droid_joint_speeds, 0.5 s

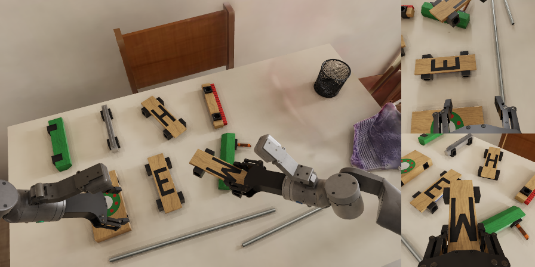R joints -13 71 -21 -124 54 16 1, 389 -160 119, 64 57 -51, 66 -75 -1, 46. L joints -90 61 108 -100 -52 15 -48, 398 115 135, 2 -69 -73, -100 -2 -1, 69. Camera 121 20 811, 50 -18 -85, -33 -94 0

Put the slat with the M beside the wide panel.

[0.35, -0.13, -0.15, 0.15, -0.18, 0.12, 0.44, 1.00, -0.05, -0.09, -0.04, -0.02, -0.06, 0.13, 0.02, 0.04]
